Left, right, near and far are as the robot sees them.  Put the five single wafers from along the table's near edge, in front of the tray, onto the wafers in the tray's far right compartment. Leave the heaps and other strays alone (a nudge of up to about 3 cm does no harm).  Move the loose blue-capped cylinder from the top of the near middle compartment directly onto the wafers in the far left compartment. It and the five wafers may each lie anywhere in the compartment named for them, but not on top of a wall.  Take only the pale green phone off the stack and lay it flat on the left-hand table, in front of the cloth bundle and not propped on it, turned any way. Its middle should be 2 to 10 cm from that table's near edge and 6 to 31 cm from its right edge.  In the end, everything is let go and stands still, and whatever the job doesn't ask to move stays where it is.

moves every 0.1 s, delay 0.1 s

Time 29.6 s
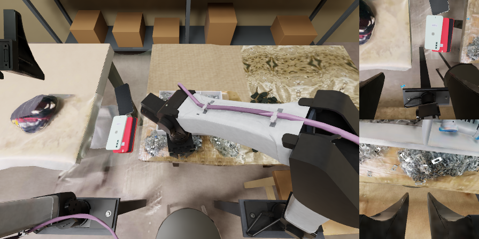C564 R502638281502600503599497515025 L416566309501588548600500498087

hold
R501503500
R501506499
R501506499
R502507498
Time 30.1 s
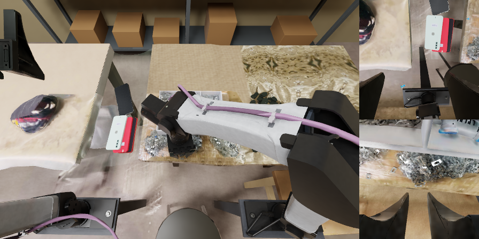C564 R502639282502600503599497515025 L416566309501588548600500498087

R501507499
R501506499
R501506499
R501507499
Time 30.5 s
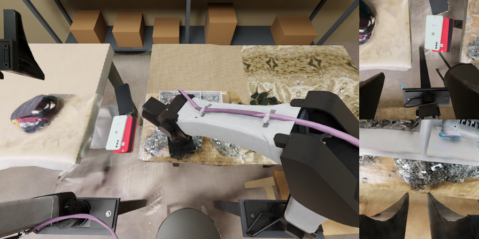C564 R503641281503600503599497515025 L416566309501588548600500498087

R501506499
R502507499
R502507499
R502506499
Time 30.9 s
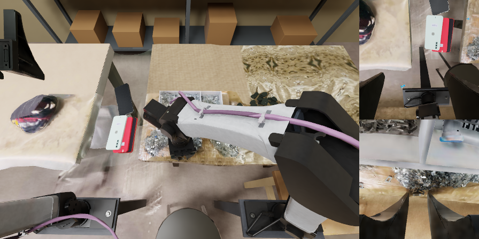C564 R503643281503600503599497515025 L416566309501588548600500498087

R500500500
hold
R500499500
R500498500
R500497501
R500496501
R500496501
R499498501500500501474
R499500501501500501474
R500500501500500500490
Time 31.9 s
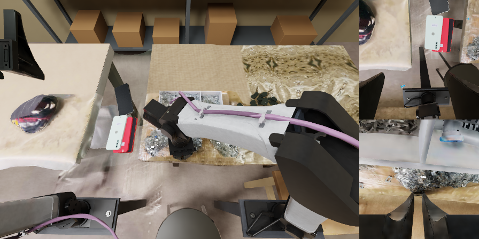C564 R503643281503600503599497515010 L416566309501588548600500498087

R500499501500500500491
R500499501500500500491
R500499501500500500491
R500487501501501501491
R500474501501503501491
R500453505502505503491
R495433512505507506491
R495427533509509511491
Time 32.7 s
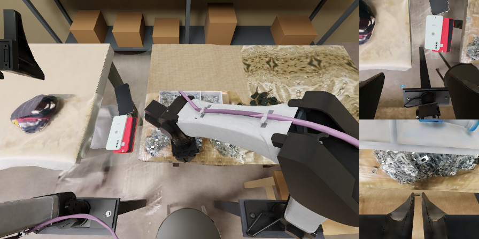C564 R507639278509600499599491513010 L416566309501588548600500498087

R502432548510510512491
R513453554508510509491
R518470552506507506491
R518479546505503505491
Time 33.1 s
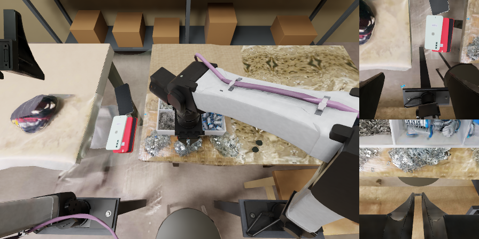C564 R508624290502600504600498501010 L416566309501588548600500498087

R518483545505502505491
R519487545504501504491
R520491545503501503491
R520492545502501503491
